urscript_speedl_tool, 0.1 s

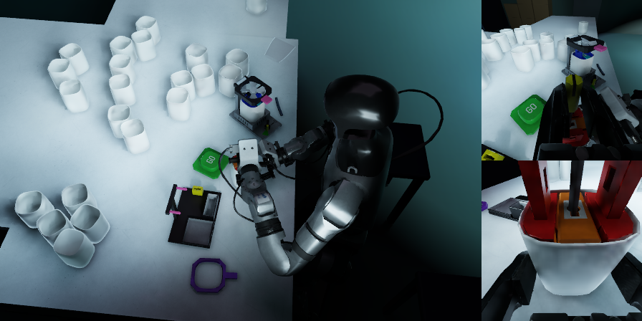R 20 1049 678, -91 32 -25, -26 2 97, 72. L 13 917 678, -13 21 97, 99 -1 13, 16. Camera 1090, 0 83 56, 100 0 0

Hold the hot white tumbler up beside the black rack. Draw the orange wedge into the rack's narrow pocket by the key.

speedl(in_tool([-0.003, -0.005, 0.000, 0.00, 0.00, 0.00]), a=5) # right
rq_move(65) # right
speedl(in_tool([0.000, 0.000, 0.000, 0.00, 0.00, 0.00]), a=5) # left
rq_move(254) # left
